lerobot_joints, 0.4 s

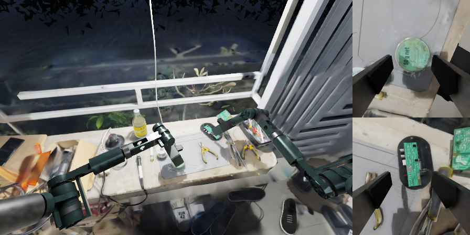R joints -50 79 66 -48 35 58 -25, 742 -240 74, 41 25 -88, 52 -85 0, 64. L joints -121 -104 149 -59 -21 72 5, 565 2 64, 13 -24 -96, -88 -47 0, 60. Torso joints 54. Base. Camera 107 1 820, 71 0 -71, 0 -100 0
{"right_j1.pos": -49.7, "right_j2.pos": 79.5, "right_j3.pos": 66.4, "right_j4.pos": -48.2, "right_j5.pos": 34.7, "right_j6.pos": 58.1, "right_j7.pos": -25.2, "right_grip.pos": 80, "left_j1.pos": -121.5, "left_j2.pos": -104.1, "left_j3.pos": 149.3, "left_j4.pos": -59.0, "left_j5.pos": -21.3, "left_j6.pos": 71.8, "left_j7.pos": 4.9, "left_grip.pos": 75, "t1.pos": 53.6, "forward.pos": 0.0, "left.pos": 0.0, "turn_left.pos": 0.0}

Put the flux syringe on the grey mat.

{"right_j1.pos": -49.7, "right_j2.pos": 79.5, "right_j3.pos": 66.4, "right_j4.pos": -48.2, "right_j5.pos": 34.7, "right_j6.pos": 58.1, "right_j7.pos": -25.2, "right_grip.pos": 81, "left_j1.pos": -121.5, "left_j2.pos": -102.9, "left_j3.pos": 149.3, "left_j4.pos": -63.0, "left_j5.pos": -21.7, "left_j6.pos": 74.7, "left_j7.pos": 4.1, "left_grip.pos": 59, "t1.pos": 53.6, "forward.pos": 0.0, "left.pos": 0.0, "turn_left.pos": 0.0}
